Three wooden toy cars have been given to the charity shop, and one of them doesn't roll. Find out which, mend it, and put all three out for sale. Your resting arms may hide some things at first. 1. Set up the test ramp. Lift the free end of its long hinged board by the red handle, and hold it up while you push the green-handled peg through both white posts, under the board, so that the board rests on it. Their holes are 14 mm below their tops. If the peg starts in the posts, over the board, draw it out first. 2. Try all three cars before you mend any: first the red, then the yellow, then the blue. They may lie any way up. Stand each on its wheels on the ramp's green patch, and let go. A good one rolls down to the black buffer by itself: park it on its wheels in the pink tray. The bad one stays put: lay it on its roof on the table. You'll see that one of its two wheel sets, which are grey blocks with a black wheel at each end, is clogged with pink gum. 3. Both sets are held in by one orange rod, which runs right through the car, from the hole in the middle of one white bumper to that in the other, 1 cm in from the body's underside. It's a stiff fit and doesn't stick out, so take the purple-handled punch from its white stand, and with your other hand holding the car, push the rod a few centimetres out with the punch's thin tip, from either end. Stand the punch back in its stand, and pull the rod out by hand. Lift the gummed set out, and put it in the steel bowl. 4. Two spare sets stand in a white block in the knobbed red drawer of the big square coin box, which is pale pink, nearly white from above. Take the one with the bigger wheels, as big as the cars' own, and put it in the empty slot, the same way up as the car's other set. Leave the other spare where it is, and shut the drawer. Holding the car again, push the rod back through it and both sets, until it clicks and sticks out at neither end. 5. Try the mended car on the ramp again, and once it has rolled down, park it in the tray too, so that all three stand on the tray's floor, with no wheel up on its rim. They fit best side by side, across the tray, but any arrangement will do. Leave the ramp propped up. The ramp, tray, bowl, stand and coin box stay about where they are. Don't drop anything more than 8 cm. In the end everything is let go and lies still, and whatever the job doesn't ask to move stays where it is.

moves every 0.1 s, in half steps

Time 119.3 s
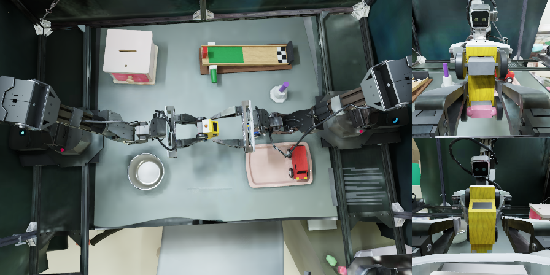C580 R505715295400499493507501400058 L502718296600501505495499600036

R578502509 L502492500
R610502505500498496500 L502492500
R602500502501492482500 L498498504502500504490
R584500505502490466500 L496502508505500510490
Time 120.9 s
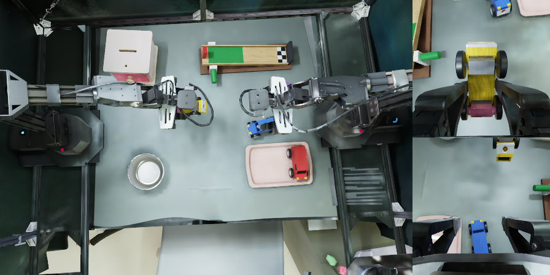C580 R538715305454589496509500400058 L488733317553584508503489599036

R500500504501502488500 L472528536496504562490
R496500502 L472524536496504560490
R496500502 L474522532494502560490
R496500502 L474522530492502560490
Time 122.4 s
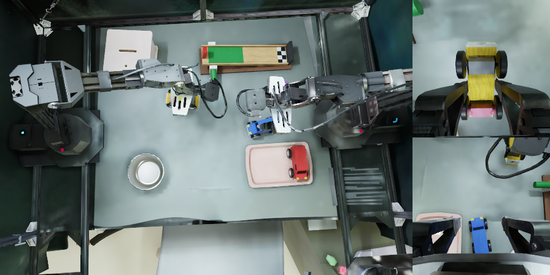C580 R538715305458590496508500400058 L481746326499600500508500600036

hold
hold
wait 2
L504510498498498498490
L504524498
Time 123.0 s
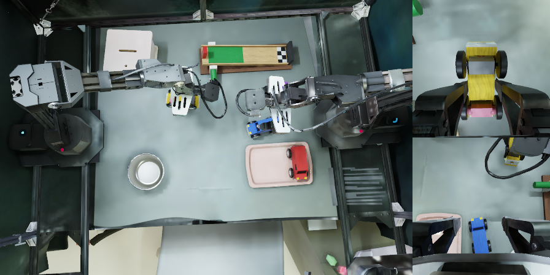C580 R537715305458590496508500400058 L481746326500600500509500600036

L502534500
L498538500
L494536498
L492532498
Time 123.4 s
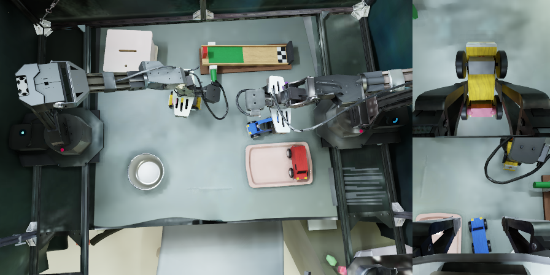C580 R537715305458590497508500400058 L482750326501600500509500600036

L490522497
L490516497
L490512499
L492510499
L490510499
L490510499
L492508499
L492508499
L492508499
L492508499
L492508499
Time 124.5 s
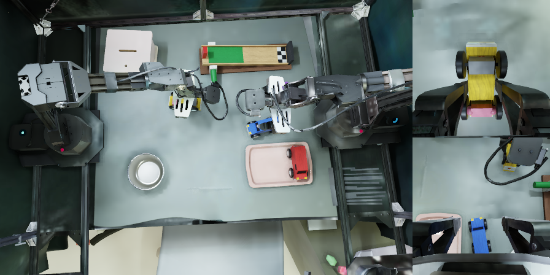C580 R537715305458591497508500400058 L482752326501600500509500600036

L492506499
L494506500
L496502500
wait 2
R508512501502496494500 L498502500498500502517
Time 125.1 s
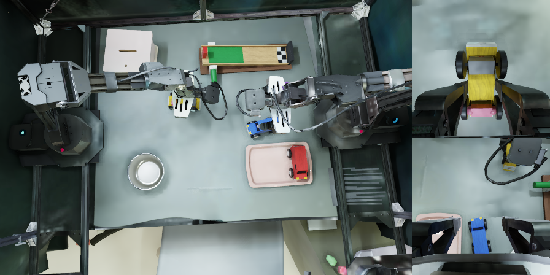C580 R537715305458591497508500400058 L482753326500600499508501600036

R514524501505492486500 L498502500498500502517
R532548502508486472500 L498502500500498502515
R546568501508482460500
R556582500509480452500 L500484500
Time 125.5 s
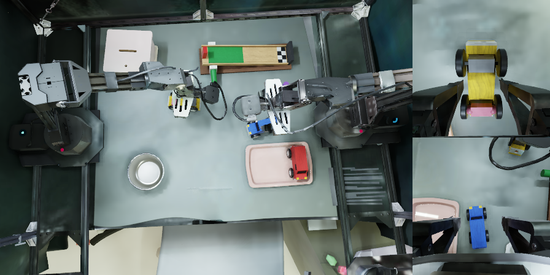C580 R542723306473596498515502401058 L481753326499600499508501600051

R560588500507480446500 L500468498
R550582497505484454500 L499430492502496496500
R540574497504486464500 L501392488505492490500
R526556496501492480500 L490378461507488476500
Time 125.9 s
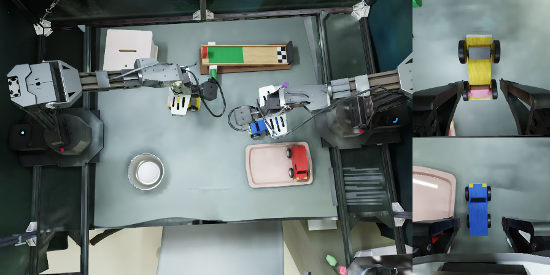C580 R549736306497600499523500403058 L479743325500600500504500600051

R518540495501494490500 L480382431510484465500
R512524497 L472390408507488454500
R510512497 L468398402503490452500
R508506497 L469412416501494456500
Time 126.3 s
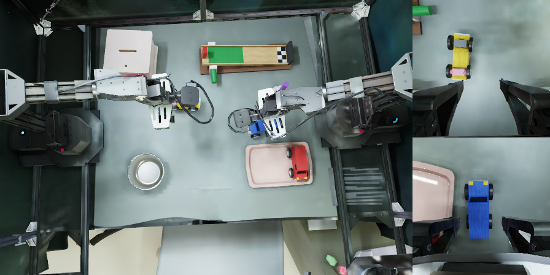C580 R549740306499600499524500403058 L474724311525597504494498600051

R508504495 L475426426499496460500
R508504497 L481450449498500472500
R508504495 L488468463497502480500
R508504497 L497486480499502490500
